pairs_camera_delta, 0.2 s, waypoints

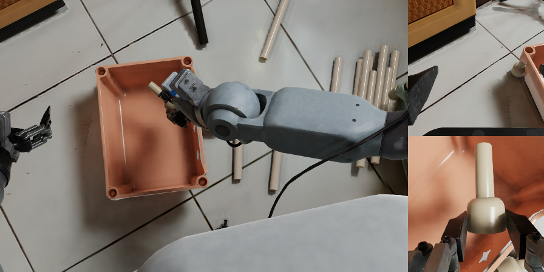R -66 -70 1135, -38 -9 92, 61 -77 17, 39. L -351 -62 987, 6 -69 72, 100 9 0, 101. Camera 1209, 0 -20 -98

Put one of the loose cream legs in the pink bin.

R: position x=-29 y=+1 z=+50 rotation rx=+0.5 ry=-0.6 rz=-4.7 grip=-39
